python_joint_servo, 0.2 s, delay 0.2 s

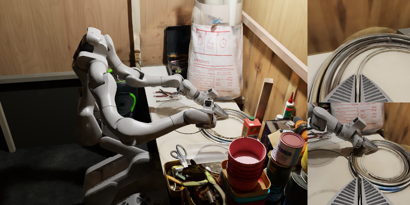R joints -44 -70 -19 -98 37 -30 67, 408 -217 200, 29 72 -63, 93 -37 0, 4. L joints 44 5 22 -76 -18 44 8, 625 50 18, 79 -21 -57, -26 -97 0, 7. Base. Camera -46 -1510 1237, 11 82 -56, 99 -13 0
right.servo_j([-0.771, -1.219, -0.334, -1.703, 0.644, -0.519, 1.175])
right.gripper.move(0.004)
left.servo_j([0.763, 0.082, 0.391, -1.327, -0.320, 0.760, 0.140])
left.gripper.move(0.007)
base.move(0.000, 0.000, 0.000)

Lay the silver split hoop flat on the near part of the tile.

right.gripper.move(0.000)
left.servo_j([0.828, 0.111, 0.360, -1.600, -0.352, 0.934, 0.175])
left.gripper.move(0.000)
base.move(0.000, 0.000, 0.001)
